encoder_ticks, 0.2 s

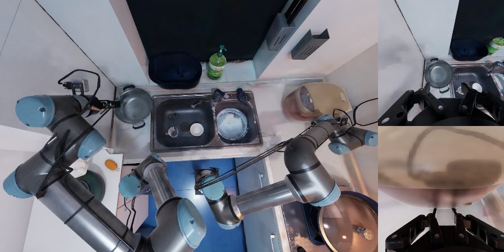R joints -153 -149 -52 -56 119 -243, 399 -1001 47, 52 4 -85, 6 -100 -1, 45. L joints -45 -53 -112 -85 70 -138, 373 271 416, 48 0 -88, 0 -100 0, 88. Camera 106 -89 990, 27 0 -96, 1 -100 0
308,355,1457,1415,3399,-714,45,1537,1450,778,1082,2844,475,88

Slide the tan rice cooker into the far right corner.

320,339,1496,1391,3404,-720,45,1537,1450,778,1082,2844,475,88
